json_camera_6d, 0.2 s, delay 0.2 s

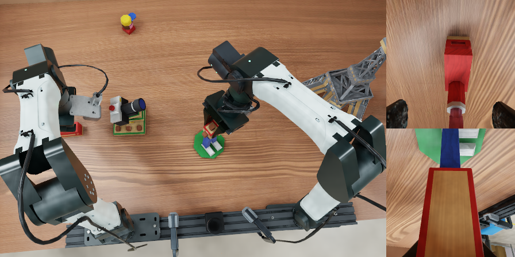R 48 2 775, -40 56 73, 61 75 -25, 31. L -347 -31 821, -23 29 93, 10 96 -28, 61. Camera 883, -1 -31 -95
{"right": {"position": [0.048, 0.002, 0.775], "rotation": [0.688, -0.346, 0.638, 0.609, 0.754, -0.247], "gripper": 0.031}, "left": {"position": [-0.347, -0.031, 0.821], "rotation": [0.968, -0.025, 0.251, 0.096, 0.957, -0.275], "gripper": 0.061}}

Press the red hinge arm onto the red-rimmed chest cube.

{"right": {"position": [0.048, 0.002, 0.775], "rotation": [0.688, -0.346, 0.638, 0.609, 0.754, -0.247], "gripper": 0.015}, "left": {"position": [-0.354, -0.021, 0.830], "rotation": [0.965, -0.013, 0.261, 0.094, 0.949, -0.302], "gripper": 0.061}}
